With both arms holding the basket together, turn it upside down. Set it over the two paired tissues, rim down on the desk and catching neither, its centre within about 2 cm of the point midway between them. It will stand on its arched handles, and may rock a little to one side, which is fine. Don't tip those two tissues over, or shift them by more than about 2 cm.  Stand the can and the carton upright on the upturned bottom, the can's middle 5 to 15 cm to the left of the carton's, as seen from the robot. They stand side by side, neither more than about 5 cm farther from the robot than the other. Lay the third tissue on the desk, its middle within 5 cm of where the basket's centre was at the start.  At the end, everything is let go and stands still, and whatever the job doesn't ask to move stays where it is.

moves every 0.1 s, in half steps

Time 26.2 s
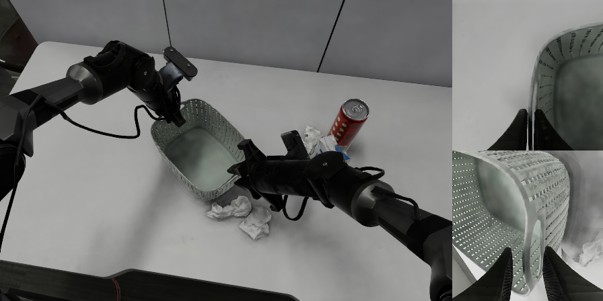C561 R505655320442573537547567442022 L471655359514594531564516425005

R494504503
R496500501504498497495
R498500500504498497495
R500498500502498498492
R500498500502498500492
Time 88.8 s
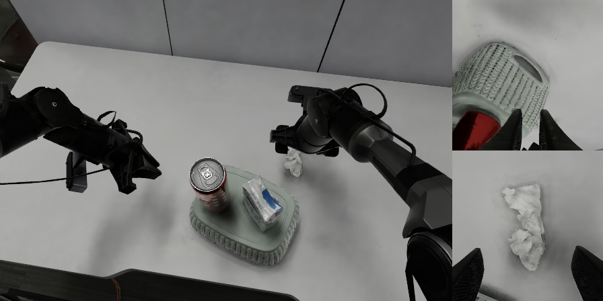C561 R539658337498596527600503497069 L469644316554584504471514594013

R501504484495490493500
R502508488497494494500
R503508491497496494500
R503508493
R503508493
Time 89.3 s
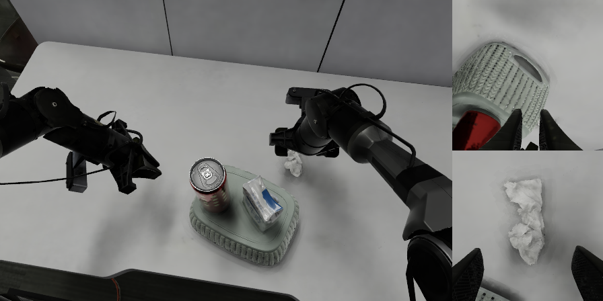C561 R539658336498597526600502499069 L469644316554584504471514594013

R503508493
R503508495
R503508495
R501506496
R500504498
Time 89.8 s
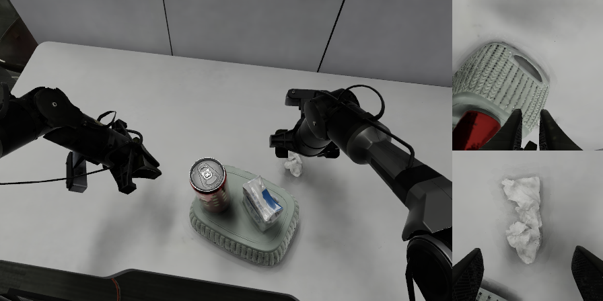C561 R539658336500597526600500501069 L469644316554584504471514594013

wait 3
R499530508500496500500
R497560517500492500500
R497574523502488500500
R497578523502492502500
R499570522502496502500
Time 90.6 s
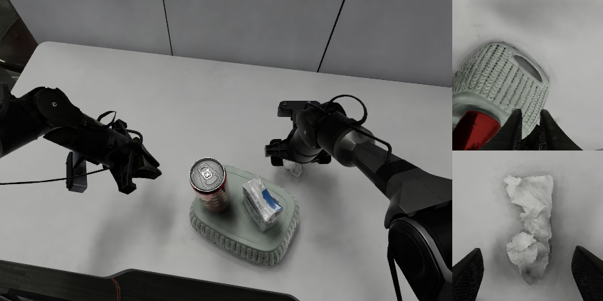C561 R538670337499597524600499506069 L469644316554584504471514594013

R501550518
R502536516
R504526514
R506516511504500501495
R506508509504502501495
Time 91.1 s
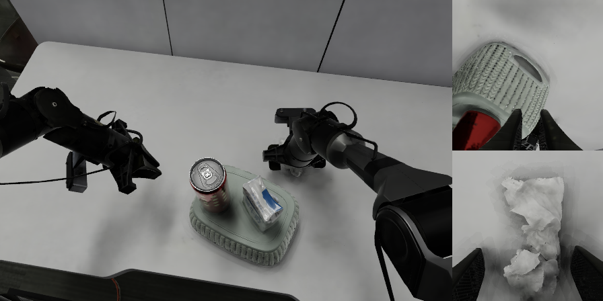C561 R538677338499597524600500507066 L469644316554584504471514594013

R506504509504502501490
R506502509504502501490
R505502507502502502490
R505502507502502502490
R503502506502502502490
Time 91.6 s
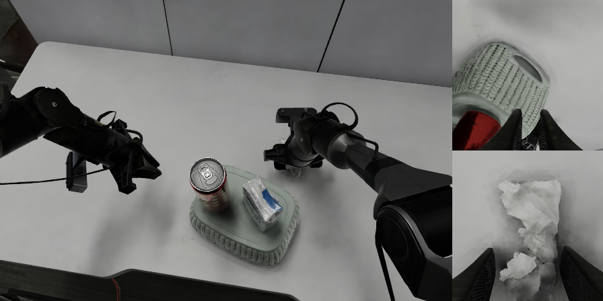C561 R538677339498597525600500507048 L469644316554584504471514594013

R501502504502500502490
R500502502500500502490
R500500500500500500490
R500502498498500500490
R500502498498500500490
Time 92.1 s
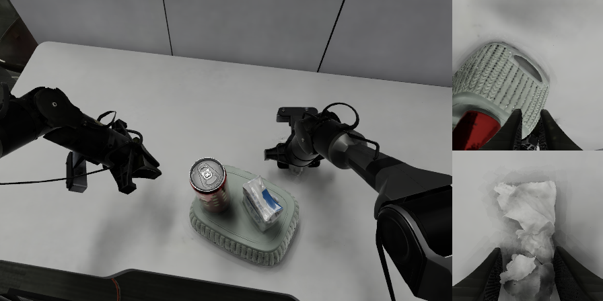C561 R539677340498596526600500507038 L469644316554584504471514594013

R500502498498500500495
R500502498498500500495
R500494498500500500495
R500484500500500500505
R500464500
R500442498
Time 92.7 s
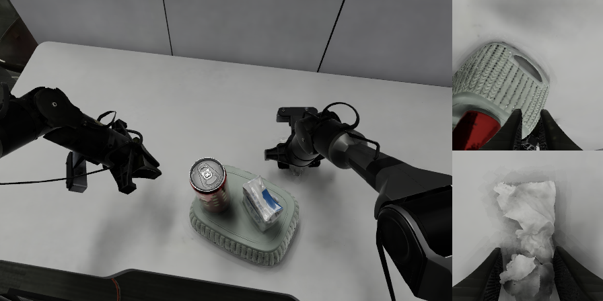C561 R539676339498597525600500507038 L469644316554584504471514594013

R498446502
R497456507
R497472509
R497478507
R497478507
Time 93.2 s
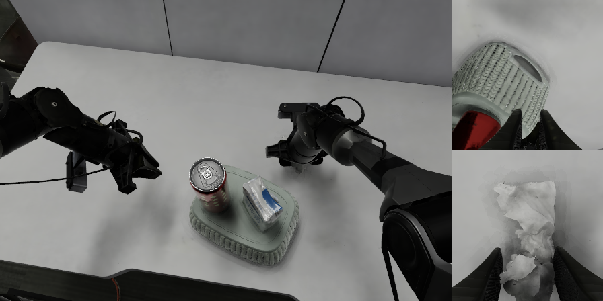C561 R539672339499597524600499507038 L469644316554584504471514594013

R497478507
R497480507
R497488505
R498494500
hold
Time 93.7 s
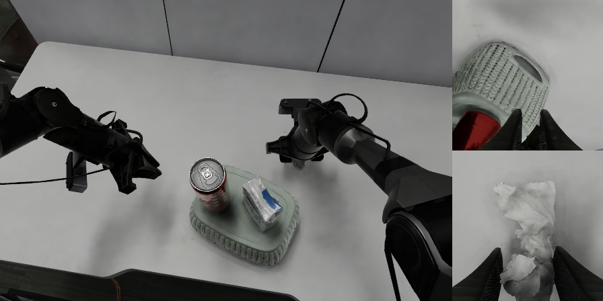C561 R539670340498597526600500507038 L469644316554584504471514594013

hold
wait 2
R473496508496492501500
R444490517494482501500
R423490524492476501500
R437500514492480501500
